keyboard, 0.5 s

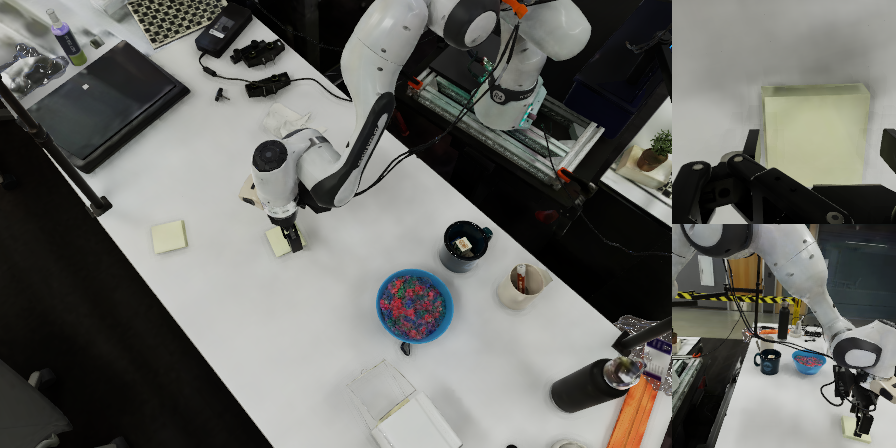R -122 1163 573, 1 100 1, 42 0 -91, 88. Camera 1188, 0 89 46, 100 0 0

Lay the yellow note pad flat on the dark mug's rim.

> f3 x1
